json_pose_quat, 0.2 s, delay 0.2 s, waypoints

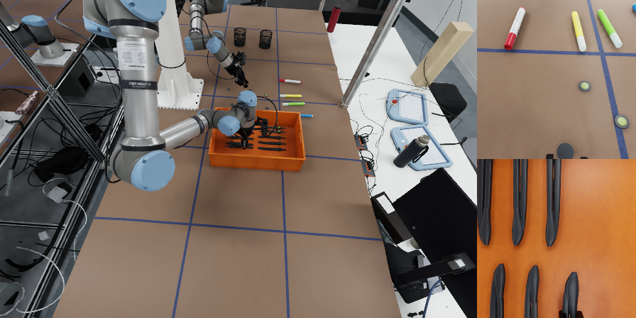R 406 -403 44, 0 0 -100, 1 -100 0, 13. L 395 66 48, 61 0 -79, -1 -100 0, 30. Camera 394 -1140 1009, -1 56 -83, 100 6 3
{"right": {"position": [0.406, -0.403, 0.044], "rotation": [0.002, 1.000, 0.004, 0.002], "gripper": 0.013}, "left": {"position": [0.395, 0.066, 0.048], "rotation": [0.000, 0.947, -0.005, 0.321], "gripper": 0.030}}

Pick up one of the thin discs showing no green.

{"right": {"position": [0.407, -0.401, 0.021], "gripper": 0.000}, "left": {"position": [0.424, 0.066, 0.024], "rotation": [0.001, 0.945, -0.004, 0.326]}}
